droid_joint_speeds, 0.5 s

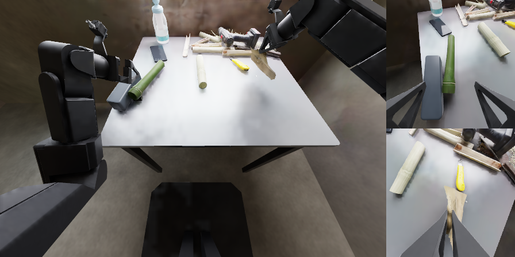R joints -73 41 63 -73 -72 -2 71, 730 -256 153, 46 21 -86, 44 -90 1, 8. L joints 27 -23 2 110 33 -4 -88, 603 272 138, 72 -19 -67, -25 -97 0, 99. Torso joints 140. Base. Camera 218 24 396, 50 0 -86, 0 -100 0

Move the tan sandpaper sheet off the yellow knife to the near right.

[0.21, 0.20, -0.02, -0.27, 0.00, -0.09, -0.13, 1.00, 0.00, 0.00, 0.00, 0.00, 0.00, 0.00, 0.00, 0.01, 0.000, 0.000, 0.000, -0.004]
